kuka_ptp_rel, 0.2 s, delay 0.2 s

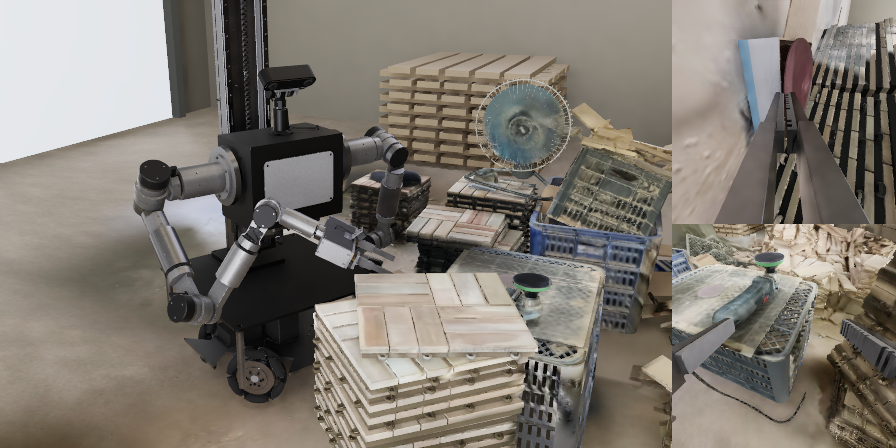R joints 146 -88 -119 -108 39 84 8, 520 18 533, 59 68 -43, 76 -66 0, 91. L joints -72 -84 -95 -41 -59 79 29, -163 626 58, 5 90 -43, 2 43 90, 2. Torso joints 58. Base. Camera 1592 -920 1153, -76 56 -34, 59 81 0

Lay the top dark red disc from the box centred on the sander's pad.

R: GRIP(92.0)
L: PTP_REL {A1 -0.09, A2 0.00, A3 -0.01, A4 -0.50, A5 0.01, A6 -0.01, A7 -0.26}
L: GRIP(0.0)
